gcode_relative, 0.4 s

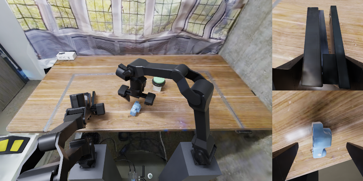R 258 28 78, 5 -2 -100, -41 -91 -1, 86. L 260 299 29, 73 13 -67, 18 -98 0, 56. Camera -173 39 629, 69 -1 -72, -2 -100 0

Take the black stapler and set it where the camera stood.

T1 G91 G1 X1.5 Y0.3 Z-18.9 A0.0 B0.0 C-0.3 S86.0
T2 G91 G1 X-0.7 Y-0.1 Z-8.6 A0.0 B0.0 C0.0 S51.8
